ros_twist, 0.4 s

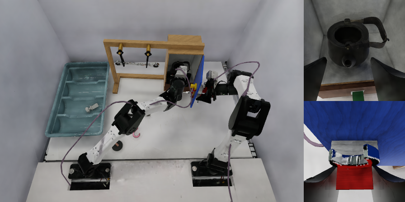R 342 -257 185, 22 91 -36, 97 -23 0, 46. L 512 -168 147, 99 -15 -1, -15 -99 1, 81. Camera -167 10 942, 53 -2 -85, -2 -100 1

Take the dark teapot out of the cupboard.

right_twist: {linear: {x: 0.000, y: 0.000, z: 0.000}, angular: {x: 0.00, y: 0.00, z: 0.00}}
right_gripper: {position: 0.001}
left_twist: {linear: {x: 0.028, y: -0.003, z: 0.001}, angular: {x: 0.00, y: 0.00, z: 0.00}}
left_gripper: {position: 0.082}
